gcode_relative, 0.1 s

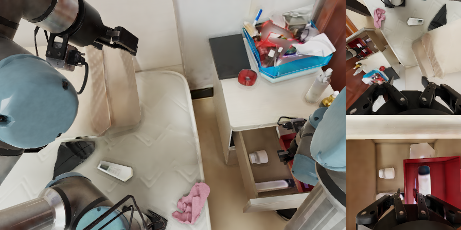R 432 -187 -98, 0 0 -100, 41 -91 0, 43. L 374 316 414, 47 1 -88, 0 100 1, 87. Camera 66 5 752, 43 31 -85, 35 -92 -16

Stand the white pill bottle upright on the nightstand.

T1 G91 G1 X-0.3 Y3.0 Z6.8 A0.0 B-0.7 C-3.8 S68.2
